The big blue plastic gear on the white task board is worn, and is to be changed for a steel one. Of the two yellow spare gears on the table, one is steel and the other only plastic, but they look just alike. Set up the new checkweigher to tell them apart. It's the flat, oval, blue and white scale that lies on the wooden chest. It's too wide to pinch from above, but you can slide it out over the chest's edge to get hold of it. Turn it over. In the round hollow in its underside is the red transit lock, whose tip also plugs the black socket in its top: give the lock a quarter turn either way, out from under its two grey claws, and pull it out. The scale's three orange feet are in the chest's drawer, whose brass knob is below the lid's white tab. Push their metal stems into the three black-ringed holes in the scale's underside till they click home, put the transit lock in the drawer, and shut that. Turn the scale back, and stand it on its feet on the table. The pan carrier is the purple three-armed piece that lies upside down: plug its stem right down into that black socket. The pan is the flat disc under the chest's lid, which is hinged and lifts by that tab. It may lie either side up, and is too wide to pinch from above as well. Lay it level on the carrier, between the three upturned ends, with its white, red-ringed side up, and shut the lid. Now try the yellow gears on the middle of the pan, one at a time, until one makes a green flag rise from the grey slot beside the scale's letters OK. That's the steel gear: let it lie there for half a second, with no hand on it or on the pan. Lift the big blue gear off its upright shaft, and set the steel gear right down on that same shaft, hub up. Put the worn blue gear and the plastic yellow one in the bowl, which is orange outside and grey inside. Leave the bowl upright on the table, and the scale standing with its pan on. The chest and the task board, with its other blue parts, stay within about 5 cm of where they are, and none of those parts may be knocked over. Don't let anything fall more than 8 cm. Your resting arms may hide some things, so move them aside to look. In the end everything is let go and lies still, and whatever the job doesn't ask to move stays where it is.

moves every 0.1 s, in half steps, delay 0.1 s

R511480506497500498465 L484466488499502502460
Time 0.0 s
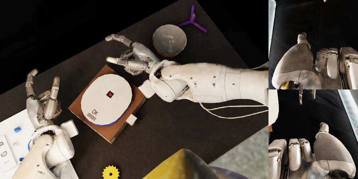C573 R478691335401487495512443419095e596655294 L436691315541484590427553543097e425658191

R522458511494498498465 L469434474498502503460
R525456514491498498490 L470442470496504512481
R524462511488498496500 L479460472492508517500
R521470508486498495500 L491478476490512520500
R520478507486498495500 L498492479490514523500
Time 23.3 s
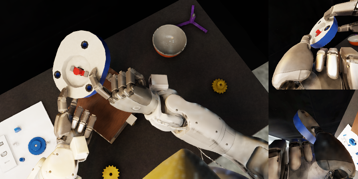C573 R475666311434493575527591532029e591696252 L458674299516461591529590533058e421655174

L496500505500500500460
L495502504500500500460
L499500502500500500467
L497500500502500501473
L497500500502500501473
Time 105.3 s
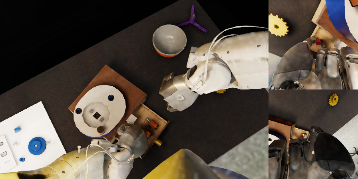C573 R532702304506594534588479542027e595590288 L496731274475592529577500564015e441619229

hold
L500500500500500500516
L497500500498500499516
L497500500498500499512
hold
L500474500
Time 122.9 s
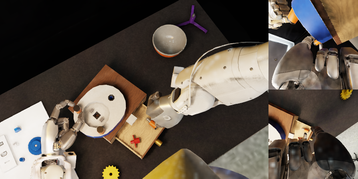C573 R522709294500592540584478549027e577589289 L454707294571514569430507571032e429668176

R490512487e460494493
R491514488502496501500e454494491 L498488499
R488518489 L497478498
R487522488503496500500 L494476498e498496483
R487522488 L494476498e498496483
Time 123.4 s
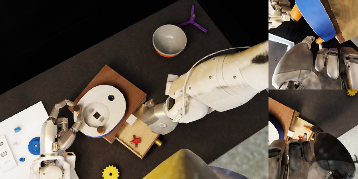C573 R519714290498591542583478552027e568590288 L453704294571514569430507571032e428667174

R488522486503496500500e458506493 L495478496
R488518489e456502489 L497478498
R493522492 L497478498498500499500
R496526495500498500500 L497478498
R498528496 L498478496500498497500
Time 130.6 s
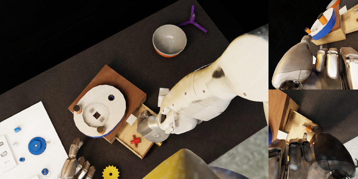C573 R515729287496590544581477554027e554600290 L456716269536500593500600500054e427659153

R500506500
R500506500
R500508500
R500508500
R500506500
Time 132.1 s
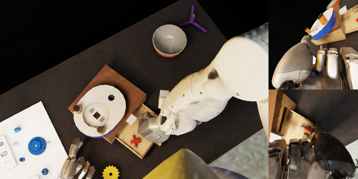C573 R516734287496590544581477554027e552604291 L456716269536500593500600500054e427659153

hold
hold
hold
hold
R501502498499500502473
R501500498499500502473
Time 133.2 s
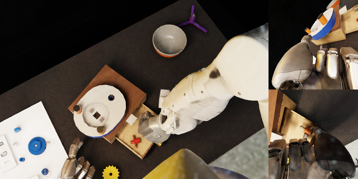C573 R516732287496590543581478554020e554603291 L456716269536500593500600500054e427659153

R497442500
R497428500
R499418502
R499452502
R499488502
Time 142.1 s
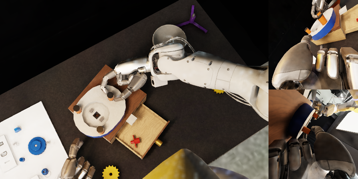C573 R480704305448536423574474438031e591662292 L456716269536500593500600500054e427659153

R500412503500500500475
R500448503502500501493
R502488501
hold
hold
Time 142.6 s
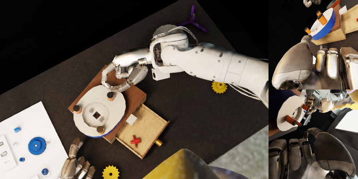C573 R480691305448536423574475438004e595657294 L456716269536500593500600500054e427659153

hold
R510502503492506501500
R522502504484510501500
R528502506483510500500
R522500504484510501500
R522500504484510501500
R526500505482510501500
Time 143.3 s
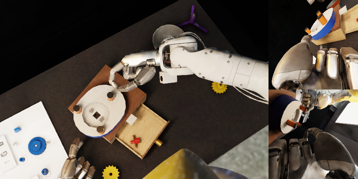C573 R486691306442525423569466436004e601657292 L456716269536500593500600500054e427659153

R528502506482510501500
R522502504486508499500
R522502504484510501500
R525502504482512501500
R528504503480512500500
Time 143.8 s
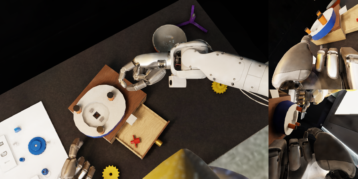C573 R492691307435513425564457437004e608658289 L456716269536500593500600500054e427659153

R518502503487508500500
R517504500486510499500
R524504501478512499500
R526506502478512499500
R524504501477512497500
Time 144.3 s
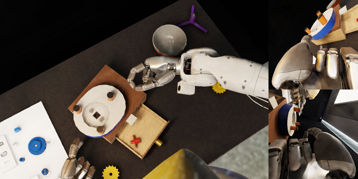C573 R498692307428500431558445439004e614657286 L456716269536500593500600500054e427659153

R524506501474514498500
R522506501480512500500
R523506500480512497500
R526506499475514496500
R520506500480512497500
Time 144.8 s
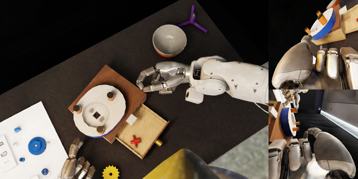C573 R505694307420488441550432446004e620655282 L456716269536500593500600500054e427659153

R518508499478512496500
R524510498472514497500
R518508499481510498500
R518506499480510497500
R522508497471514495500
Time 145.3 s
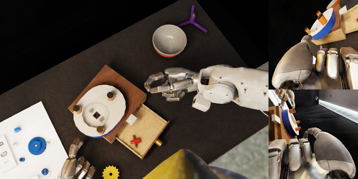C573 R510695307414479454543421457004e625653280 L456716269536500593500600500054e427659153

R517508498481510496500
R517508498481510496500
R524510495471514495500
R515508496480508497500
R514508498480508497500
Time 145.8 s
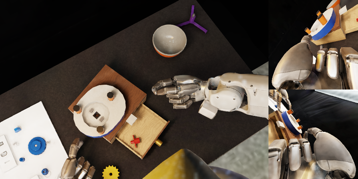C573 R515698306409473469536411472004e630649277 L456716269536500593500600500054e427659153

R521510496471514495500
R523514493468516493500
R523514493465514493500
R523514493465514493500
R522514491466514495500
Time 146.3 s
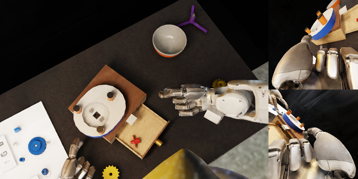C573 R520700304405471488529405495004e633645274 L456716269536500593500600500054e427659153

R520514490466514495500
R519514492465514493500
R517514490465512493500
R517514490466512495500
R517516490465514496500
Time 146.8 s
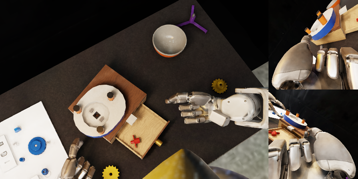C573 R525704302403476509525406523004e636641272 L456716269536500593500600500054e427659153

R517516488465514496500
R515516486465512496500
R514516488465512496500
R514516488465512496500
R512516487465512496500
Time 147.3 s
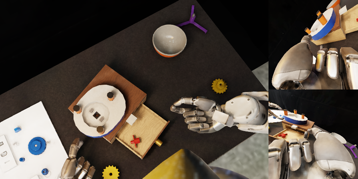C573 R529708299405485528527417550004e638638271 L456716269536500593500600500054e427659153

R512518487465512496500
R511518486465512496500
R509518484464514498500
R509518484464514498500
R510518483466512499500
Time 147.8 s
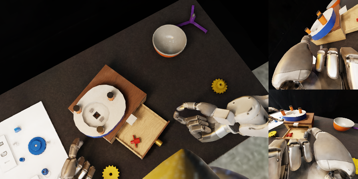C573 R532713295409500542533437571004e638637270 L456716269536500593500600500054e427659153

R509518484466512499500
R508520483464514498500
R506520482466514499500
R503520480467514500500
R502520481467514500500
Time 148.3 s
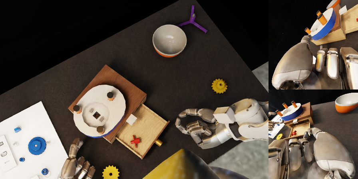C573 R534718290415516551542462583004e638637270 L456716269536500593500600500054e427659153

R500512487479508502500
R500512487482508501500
R500518483474512501500
R499516484479508502500
R497514488484506501500
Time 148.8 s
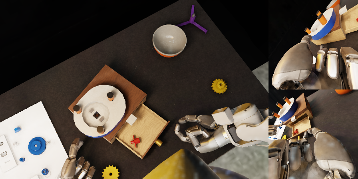C573 R534722286420527554551482584004e638640270 L456716269536500593500600500054e427659153

R496516489484508501500
R496516489486506499500
R496514489487506500500
R496510492492504501500
R496508495494502501500
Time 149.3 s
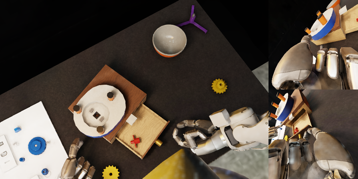C573 R533726283423533554555493583004e637643271 L456716269536500593500600500054e427659153

R496510495
R495510494
R494510495497502500500
R495508496
R497508498
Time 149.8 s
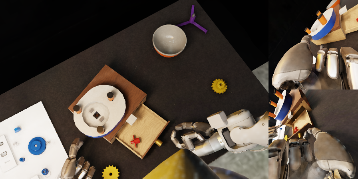C573 R532728281423535554556496582004e636645271 L456716269536500593500600500054e427659153

R497508498497502500500
R497506498
R497506498
R497506498498500499500
R497506498
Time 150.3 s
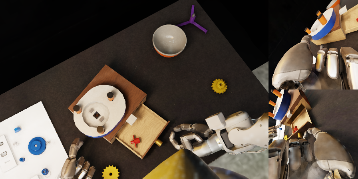C573 R531730281424535554557497582004e635647272 L456716269536500593500600500054e427659153

R497506498497502500500
R498506496
R498506496
R497506498
R497506498498502499500
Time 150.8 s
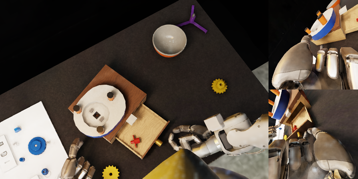C573 R531732280424536554558498582004e634648272 L456716269536500593500600500054e427659153

R497506498
hold
hold
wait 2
R491500508
R481500516
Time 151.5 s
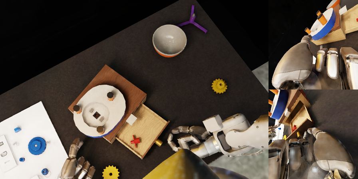C573 R530732280425537555558498581004e634650272 L456716269536500593500600500054e427659153

R477500517
R478500516
R484498511499498502500
R483498512
R480500517
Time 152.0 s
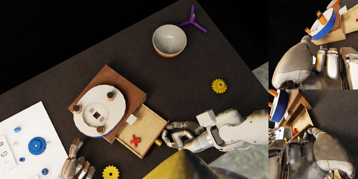C573 R525733283424537554558499582004e631653273 L456716269536500593500600500054e427659153

R478500519
R477500517
R483498512
R483498512
R481500516
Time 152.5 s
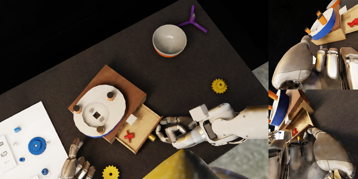C573 R520733288424537554558499582004e628656275 L456716269536500593500600500054e427659153

R477500517
R477498517
R483498512
R484498511
R483500512
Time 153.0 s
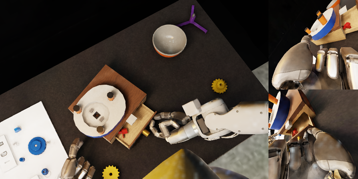C573 R515733292424537554558499582004e625659276 L456716269536500593500600500054e427659153

R482500514
R483498512
R487498510
R487498510
R490500507
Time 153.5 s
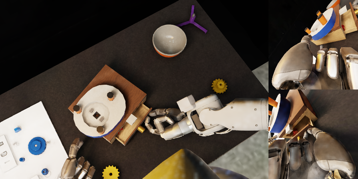C573 R511733295424537554558499582004e622661278 L456716269536500593500600500054e427659153

R491500506
R491498508
R491498508
R492498507
R494500505
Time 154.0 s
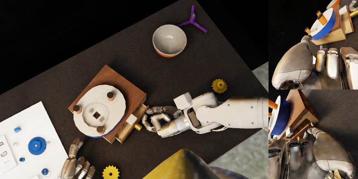C573 R508733296424537554558499582004e621662278 L456716269536500593500600500054e427659153

R494500505
R494498505
R494498505
R494500505
R492500504
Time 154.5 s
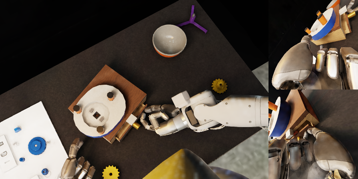C573 R507733298424537554558499582004e619663279 L456716269536500593500600500054e427659153

R493498502
R495498504
R494498505
R494498505
R494498505
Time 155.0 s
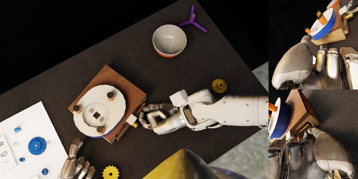C573 R505733299424537554558499582004e618663279 L456716269536500593500600500054e427659153

R495500504
hold
hold
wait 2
R498498503
R495498504
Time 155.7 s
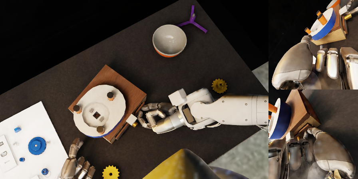C573 R505733299424537554558499582004e617664279 L456716269536500593500600500054e427659153

R495498504
R495500504
R495500504
R496498502
R496498502
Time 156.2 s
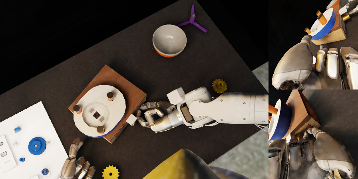C573 R503733300424537554558499582004e617664280 L456716269536500593500600500054e427659153

R495500504
R495500504
R500500500
R500500500
hold
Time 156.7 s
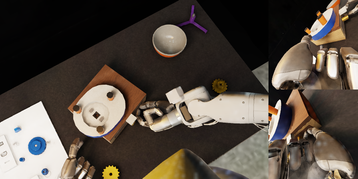C573 R503732301424537554558499582004e616664280 L456716269536500593500600500054e427659153

hold
R510494500 L503498510
R522488501 L507498520
R524488501 L509498524
R526488499 L508498526501498498500
R516492499 L504498515
R513490502500500500540 L503498510
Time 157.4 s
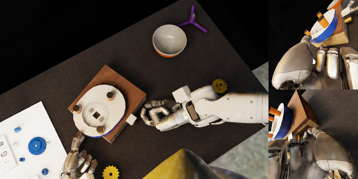C573 R507730301424536554558499582004e620661279 L458715274536499593500600500054e428663156

R516484502500500500540 L502500511
R519482504500500500524 L503500512
R521480506500500500509 L505500514
R521480506 L506500512
R518480506 L504500511
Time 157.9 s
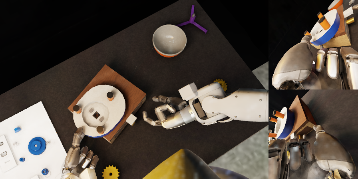C573 R512725302424536554558499581047e624656278 L459715277535499594500600501054e429665159

R515480506 L503500510
R515478506 L501500508
R518478506 L501502508
R518478506 L504502508
R515480506 L504500508
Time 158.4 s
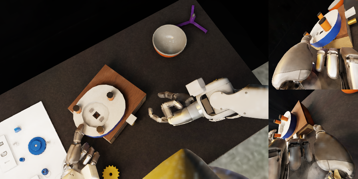C573 R517719304424536554558499581047e628651278 L459715280535499594500600501054e429666161

R509490504 L498500506500500500460
R502496501 L495502504500500500460
R500500500 L497500500500500500472
L498500499500500500473
L498490499500500500473
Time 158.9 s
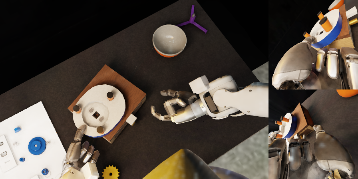C573 R518717305424536554558499581047e629649277 L459715281535499594501600501029e429667161

L500476500
L499472502
L497474500
L498476499
L498478499
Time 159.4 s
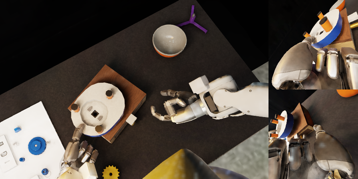C573 R518717305424536554558499581047e629649277 L459710281535499594501600501029e428665161

L500482500
L500484500
L500484500
L498486499
L498486499
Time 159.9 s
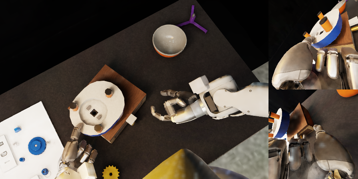C573 R518717305424536554558499582047e629649277 L459705280535499594501600501029e427663160

L499488502
L499490502
L500490500
L500490500
L500492500
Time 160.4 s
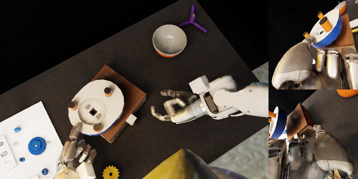C573 R518718305424536554558499582047e629649277 L459702280535499594501600501029e426662160

L500492500e492488504
L500492500e492488504
L497490500
L500492500
L500492500
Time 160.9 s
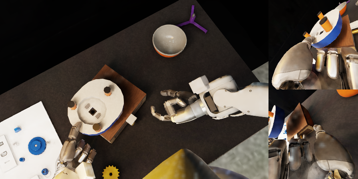C573 R518718305424536554558499582048e629649277 L459700280535499594501600501029e425660160

L500492500
L500494500
L500492500
L500492500
L500494500
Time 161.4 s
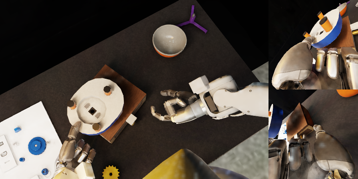C573 R518718305424536554558499582048e629649277 L459698280535499594501600501029e425659160

L500498500
hold
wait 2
R497496500e500500500
R492484501496500505500e501502498
R482468504493500512500e501506496
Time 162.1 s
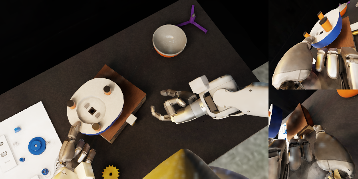C573 R518717305424536554558500582048e629650277 L459698280535499594501600501029e425659160

R475454506492502517500e501510496
R474440508490502520500e503510492
R473426509486502525500e503512490
R475416513487502528500e504514488
R481408516487502530500e505516486
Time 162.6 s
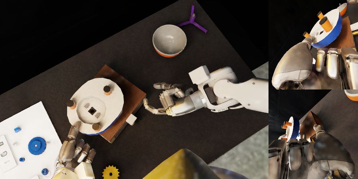C573 R511700307419526552557518580048e630652275 L459698280535499594501600501029e425659160

R488404519486504532500e506514485
R496398522487504533500e508514483
R506396522487502533500e509514482
R515398524489502532500e509514482
R523402522491502531500e510512480
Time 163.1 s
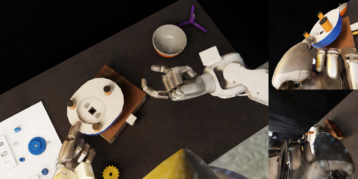C573 R510673313415506553550544575048e632656271 L459698280535499594501600501029e425659160

R529408522493502530500e510510480
R531420519493502525500e509508482
R531430516496502522500e508506483
R527444511497502518500e507504488
R522458507498500513500e506502489
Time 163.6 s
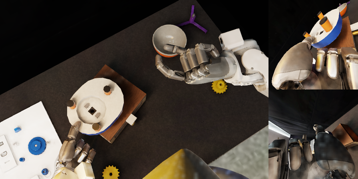C573 R517650318417489554538559571048e634658266 L459698280535499594501600501029e425659160

R514478505498500506500e502502494
R505492504e501500498
hold
hold
hold
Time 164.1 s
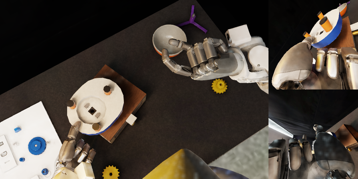C573 R520646319417486554536561571048e634659265 L459698280535499594501600501029e425659160

hold
R486514492e491516498
R455544471e477542497
R427560450e464556498
R439540454e468546499
R473512479e486520499
R495502496
